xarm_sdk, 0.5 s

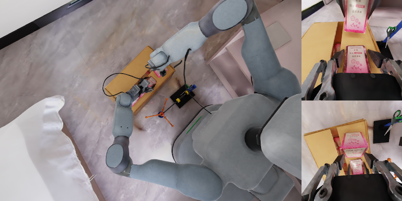R 464 -112 288, 4 -11 -99, -98 17 -5, 59. L 470 -39 230, -4 -81 -59, -100 6 -2, 71. Camera 289 177 1285, 9 -10 -99, -75 -66 0
right.set_servo_cartesian([464.5, -111.6, 288.0, -176.9, -6.0, -100.3])
right.set_gripper_position(492)
left.set_servo_cartesian([470.0, -38.9, 230.1, -178.0, -53.9, -95.3])
left.set_gripper_position(593)

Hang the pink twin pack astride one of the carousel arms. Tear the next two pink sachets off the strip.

right.set_servo_cartesian([440.5, -95.8, 285.7, -174.5, -2.4, -116.6])
right.set_gripper_position(154)
left.set_servo_cartesian([475.4, 8.5, 250.0, -178.0, -53.8, -95.1])
left.set_gripper_position(639)
